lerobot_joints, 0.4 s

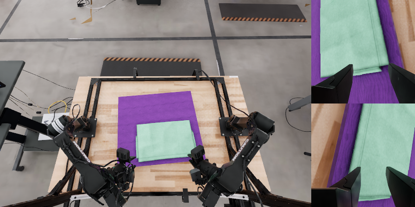R joints 52 110 90 -75 41 28, -199 -159 163, 45 47 -76, 75 27 61, 29. L joints -49 113 95 -69 -43 -37, -216 121 173, 41 -54 -73, -86 4 -51, 39. Camera -253 8 928, 42 0 -91, -1 -100 -1
{"right_j1.pos": 52.3, "right_j2.pos": 109.9, "right_j3.pos": 90.0, "right_j4.pos": -74.8, "right_j5.pos": 40.5, "right_j6.pos": 28.1, "right_grip.pos": 36, "left_j1.pos": -49.4, "left_j2.pos": 112.6, "left_j3.pos": 95.5, "left_j4.pos": -69.1, "left_j5.pos": -42.9, "left_j6.pos": -36.9, "left_grip.pos": 49}

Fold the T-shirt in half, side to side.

{"right_j1.pos": 47.5, "right_j2.pos": 108.4, "right_j3.pos": 89.9, "right_j4.pos": -70.6, "right_j5.pos": 38.7, "right_j6.pos": 15.7, "right_grip.pos": 35, "left_j1.pos": -49.1, "left_j2.pos": 102.3, "left_j3.pos": 84.5, "left_j4.pos": -62.4, "left_j5.pos": -40.9, "left_j6.pos": -33.7, "left_grip.pos": 50}
